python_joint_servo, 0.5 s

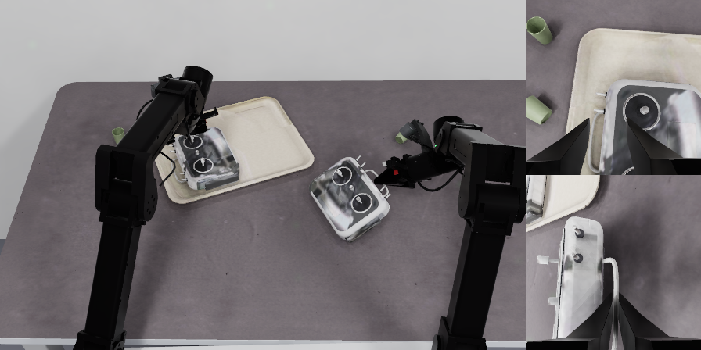R joints -9 118 86 -45 -47 -17, 437 -245 65, 25 70 -67, 32 -71 -62, 5. L joints -16 136 127 -55 -22 -37, 556 212 105, 50 25 -83, 44 -90 0, 33. Camera -392 40 979, 68 -2 -73, -2 -100 0
right.servo_j([-0.154, 2.053, 1.492, -0.782, -0.814, -0.295])
right.gripper.move(0.005)
left.servo_j([-0.284, 2.368, 2.218, -0.961, -0.382, -0.639])
left.gripper.move(0.033)

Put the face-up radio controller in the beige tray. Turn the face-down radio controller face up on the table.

right.servo_j([-0.117, 2.049, 1.397, -0.682, -0.595, -0.299])
right.gripper.move(0.020)
left.servo_j([-0.144, 2.439, 2.110, -0.619, -0.563, -0.633])
left.gripper.move(0.047)
